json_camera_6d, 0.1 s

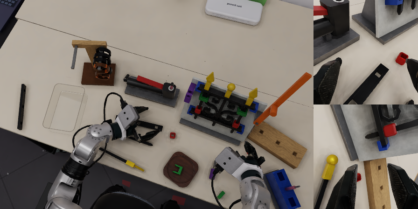R 239 125 829, 5 -51 86, 51 -72 -46, 38. L -19 49 915, 86 -24 45, 45 78 -44, 82. Camera 922, 0 -36 -93
{"right": {"position": [0.239, 0.125, 0.829], "rotation": [-0.858, -0.463, -0.223, 0.511, -0.725, -0.462], "gripper": 0.038}, "left": {"position": [-0.019, 0.049, 0.915], "rotation": [0.247, -0.580, -0.776, 0.445, 0.779, -0.441], "gripper": 0.082}}

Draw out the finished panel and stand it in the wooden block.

{"right": {"position": [0.228, 0.101, 0.802], "rotation": [-0.990, -0.124, -0.071, 0.143, -0.859, -0.491], "gripper": 0.039}, "left": {"position": [-0.019, 0.049, 0.915], "rotation": [0.246, -0.581, -0.776, 0.444, 0.779, -0.442], "gripper": 0.082}}
